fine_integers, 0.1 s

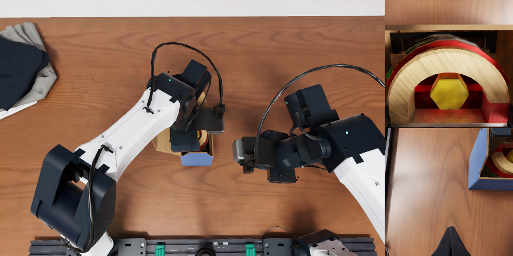R 192 -97 193, -2 55 -83, 100 3 0, 0. L 299 39 99, 0 -15 -99, -100 -3 0, 82. Camera 61 32 795, 34 0 -94, 0 -100 0
19208,-9705,19337,-18554,-19130,-5532,0,29882,3921,9911,21745,-21158,1629,8185

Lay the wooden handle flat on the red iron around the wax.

19210,-9703,19348,-18565,-19110,-5512,0,29910,3904,8703,21698,-21076,1110,7514
